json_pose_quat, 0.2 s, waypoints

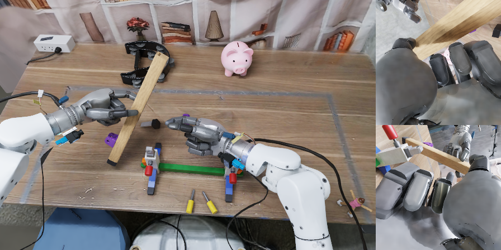R 457 52 229, -10 98 20, -62 -22 76, 40, tips -40 -140 235, -39 -190 235, -9 -140 134, 11 -142 126, 27 -153 114. L 509 147 227, -20 -97 -16, 89 -11 -44, 26, tips -39 151 227, -39 186 228, -13 148 138, 9 151 137, 24 157 119. Camera 111 -3 786, 53 2 -85, 3 -100 0
{"right": {"position": [0.457, 0.052, 0.229], "rotation": [0.223, -0.243, 0.585, 0.741], "gripper": 0.040, "thumb": [-0.040, -0.140, 0.235], "index": [-0.039, -0.190, 0.235], "middle": [-0.009, -0.140, 0.134], "ring": [0.011, -0.142, 0.126], "little": [0.027, -0.153, 0.114]}, "left": {"position": [0.509, 0.147, 0.227], "rotation": [0.285, 0.466, 0.605, -0.580], "gripper": 0.026, "thumb": [-0.039, 0.151, 0.227], "index": [-0.039, 0.186, 0.228], "middle": [-0.013, 0.148, 0.138], "ring": [0.009, 0.151, 0.137], "little": [0.024, 0.157, 0.119]}}

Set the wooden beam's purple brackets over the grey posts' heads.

{"right": {"gripper": 0.043, "thumb": [-0.040, -0.141, 0.235], "index": [-0.038, -0.190, 0.235]}, "left": {"position": [0.491, 0.150, 0.237], "rotation": [0.292, 0.396, 0.607, -0.623], "gripper": 0.000}}
